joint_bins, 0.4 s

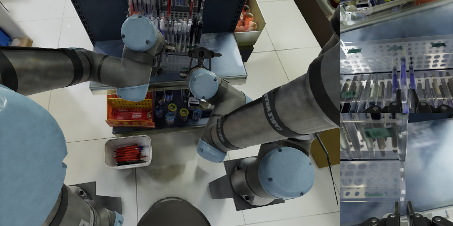R joints -35 -101 -154 2 52 62, 442 -195 588, 65 -16 -75, -24 -97 0, 13. L joints -116 -103 -124 -6 95 174, 499 -56 694, 58 -19 -79, 31 95 0, 16. Camera -21 -15 1250, 41 -6 -91, -15 -99 0

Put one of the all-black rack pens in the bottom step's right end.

128 173 129 89 137 216 40 129 154 114 106 129 87 48
